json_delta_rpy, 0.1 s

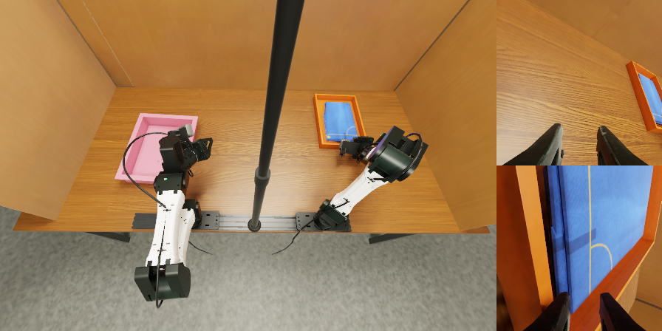R 375 -459 53, 83 -3 -56, 56 -2 83, 20. L 248 193 217, 83 -41 -37, -13 -79 59, 25. Camera -177 48 854, 46 -1 -89, 1 -100 2

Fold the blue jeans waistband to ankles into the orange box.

{"right": {"position": {"x": -1.8, "y": -0.1, "z": 2.6}, "rotation": {"roll": -0.1, "pitch": -0.1, "yaw": -0.2}, "grip": 0.21}}
